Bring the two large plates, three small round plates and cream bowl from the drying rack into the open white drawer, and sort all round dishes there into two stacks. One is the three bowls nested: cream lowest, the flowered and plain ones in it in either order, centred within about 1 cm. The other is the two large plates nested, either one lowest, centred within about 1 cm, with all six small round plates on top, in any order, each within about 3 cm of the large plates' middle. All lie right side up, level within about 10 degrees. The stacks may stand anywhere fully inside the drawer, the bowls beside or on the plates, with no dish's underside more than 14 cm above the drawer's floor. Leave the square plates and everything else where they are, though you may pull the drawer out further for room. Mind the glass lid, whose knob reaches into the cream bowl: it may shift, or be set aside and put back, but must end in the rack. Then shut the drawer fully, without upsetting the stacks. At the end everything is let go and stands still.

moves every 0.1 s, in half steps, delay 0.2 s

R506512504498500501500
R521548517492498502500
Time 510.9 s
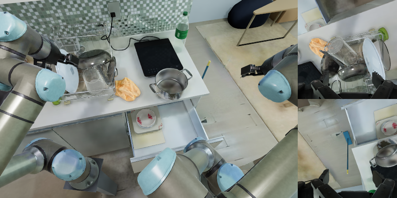C557 R611634366506588547400502509088 L415638383504589546400500510088

R542604533483494506500
R552664546473490508500
R551716547465488510500
R533760538458486509500
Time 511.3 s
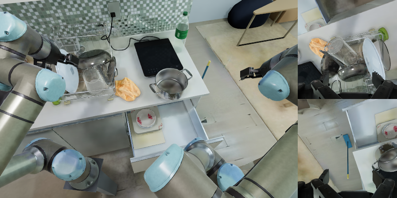C557 R617650371502592539400499507088 L415638383504589546400500510088

R508790518453482509500
R480802490451478509500
R454798458451476508500
R435778427452476505500
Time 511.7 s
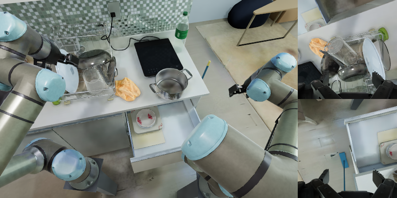C557 R621693375495599515400495498088 L415638383504589546400500510088

R424746403455476503500
R424702390459478502500
R431656391465480501500
R446608408473484499500
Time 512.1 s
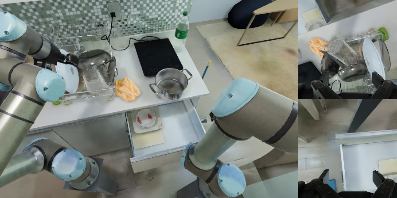C557 R610742362492598485402489486088 L415638383504589546400500510088

R466564441485490500500
R485526474494494501500
R497508495
hold
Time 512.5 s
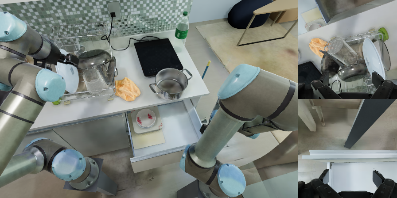C557 R600761347493595469403486479088 L415638383504589546400500510088

hold
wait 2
R503500488
R505498478
R507498468
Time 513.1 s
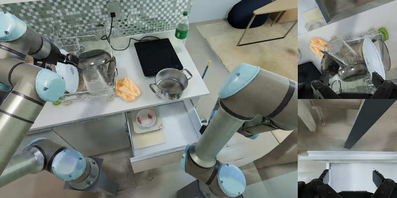C557 R600761347494595469403486478088 L415638383504589546400500510088

R508498470
R510500469
R510498469
R510498464
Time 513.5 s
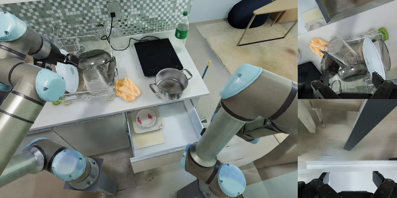C557 R601761342494595469403486478088 L415638383504589546400500510088

R509498467
R509500467
R509500467
R509498467
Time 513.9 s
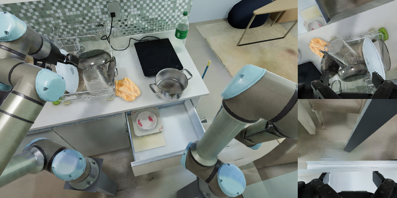C557 R603761336494595469403486478088 L415638383504589546400500510088

R509498467
R509498467
R509500467
R509498467
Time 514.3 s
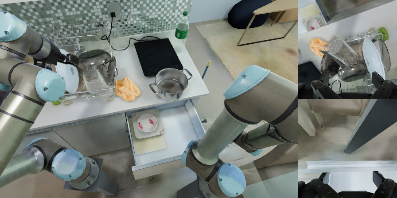C557 R605761329493595469403486478088 L415638383504589546400500510088

R509498467
R509498467
R508500470
R506500475
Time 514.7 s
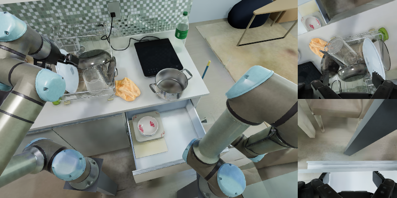C557 R606760323493595469403486478088 L415638383504589546400500510088

R506500480
R502476490
R500454504
R509428514504500503493
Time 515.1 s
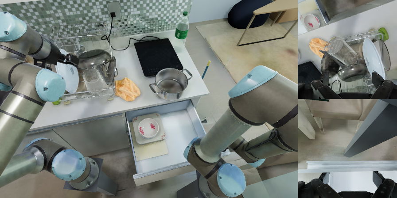C557 R607760320493595469403486478088 L415638383504589546400500510088

R517420512506502508493
R540428501516502519475
R556442492522502527481
R569454481524502533464
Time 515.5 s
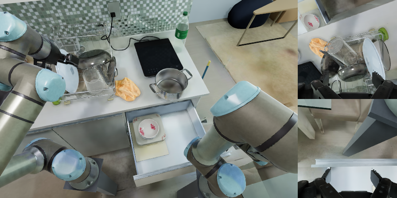C557 R609746321489595472404482478081 L415638383504589546400500510088

R570454480524502533479
R570454480524502533464
R569454483524502533479
R567456482524500533465
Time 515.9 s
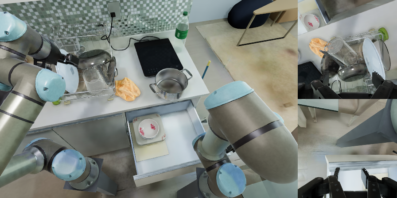C557 R620739318471594485409468475046 L415638383504589546400500510088

R565458483523500531480
R552466484518502525475
R541472489514502520489
R522486494507502510491
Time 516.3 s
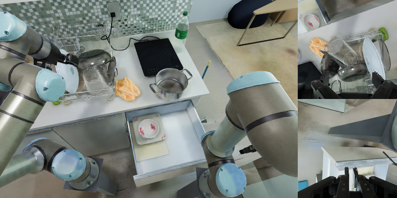C557 R634731315451587500417453469009 L415638383504589546400500510088

R510494498504500505500
hold
hold
hold
